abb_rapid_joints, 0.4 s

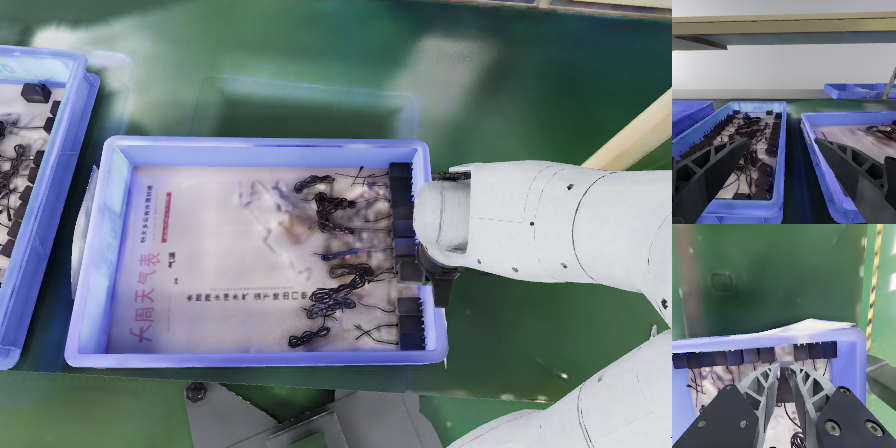R joints -108 69 77 -134 -92 -21 -25, 258 -300 155, -3 -9 -100, -90 43 -1, 15. L joints 104 -70 -149 -118 -11 38 -73, 360 410 262, 90 -35 -25, -36 -93 -2, 79. Camera 145 -59 868, 31 -17 -93, -35 -93 5
T_ROB_R: MoveAbsJ [-108.1,68.8,77.4,-133.7,-92.2,-21.0,-24.5], vmax, fine, tool0;
T_ROB_R: g_MoveTo 14.7;
T_ROB_L: MoveAbsJ [103.9,-70.3,-148.9,-118.1,-10.7,37.7,-73.3], vmax, fine, tool0;
T_ROB_L: g_MoveTo 78.8;

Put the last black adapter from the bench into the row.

T_ROB_R: MoveAbsJ [-112.5,69.9,81.9,-132.3,-93.5,-20.0,-23.9], vmax, fine, tool0;
T_ROB_R: g_MoveTo 0.0;
